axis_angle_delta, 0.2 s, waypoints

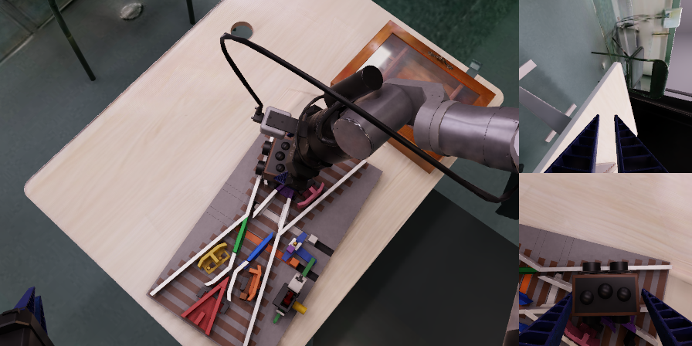R 472 -275 74, 36 36 -86, 70 -71 0, 88. L 442 210 115, 81 -14 -57, 56 -9 82, 21. Camera 169 -56 1024, 29 -16 -94, -48 -88 0

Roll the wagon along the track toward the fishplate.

right position: 1.5 -1.7 -0.2; rotation: -0.16 0.07 -0.99 0.8; gripper: 8.7
left position: 0.0 0.0 0.0; rotation: 0.91 -0.39 0.14 0.1; gripper: 2.2
